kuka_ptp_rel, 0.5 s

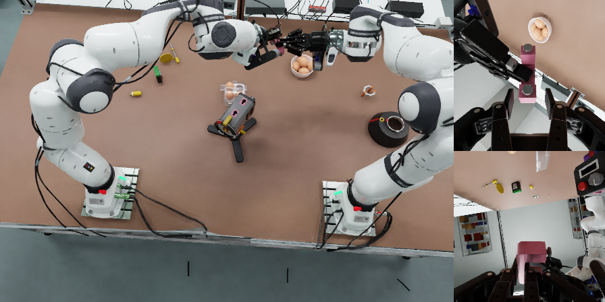R joints 19 3 -4 -129 95 108 58, 504 -152 371, 3 99 -14, -98 6 17, 13. L joints -29 18 -25 -98 47 158 75, 491 -117 402, 58 -48 -66, -5 79 -61, 46. Camera -302 10 1276, 36 1 -93, 6 -100 1

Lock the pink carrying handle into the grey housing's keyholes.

R: PTP_REL {A1 -0.02, A2 0.00, A3 0.12, A4 -0.05, A5 0.00, A6 0.01, A7 0.00}
R: GRIP(0.1)
L: PTP_REL {A1 -0.01, A2 -0.18, A3 0.06, A4 -0.17, A5 0.12, A6 0.34, A7 -0.16}
L: GRIP(0.4)
